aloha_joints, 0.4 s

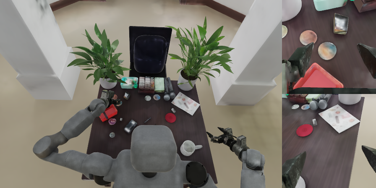R joints -137 52 111 123 56 -30 -49, 301 -437 207, 75 34 -57, 41 -91 -1, 88. L joints 0 -21 34 -113 -99 41 -29, 566 240 139, 67 -25 -70, -31 -95 4, 69. Camera -154 47 1286, 56 0 -83, 3 -100 2
[0.007, -0.364, 0.590, -1.979, -1.730, 0.716, -0.498, 0.78, -2.388, 0.910, 1.941, 2.149, 0.978, -0.519, -0.853, 1.00]

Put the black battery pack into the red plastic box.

[-0.550, -0.609, 1.197, -1.695, -1.950, 0.723, -0.472, 0.75, -2.388, 0.910, 1.941, 2.149, 0.978, -0.519, -0.853, 1.00]
